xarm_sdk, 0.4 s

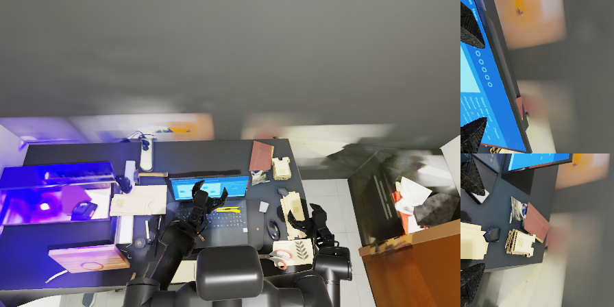R 383 -329 219, 79 23 -56, 28 -96 0, 95. L 497 46 247, 85 -34 -40, -37 -93 0, 95. Camera 57 -10 1467, 43 -1 -90, -3 -100 0
right.set_servo_cartesian([383.0, -328.6, 218.8, -180.0, -55.6, 16.2])
right.set_gripper_position(850)
left.set_servo_cartesian([497.3, 46.0, 247.0, 179.3, -66.6, -20.8])
left.set_gripper_position(850)

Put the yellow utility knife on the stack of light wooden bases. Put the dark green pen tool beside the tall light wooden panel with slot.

left.set_servo_cartesian([435.6, 49.9, 235.2, 178.5, -57.9, -17.8])
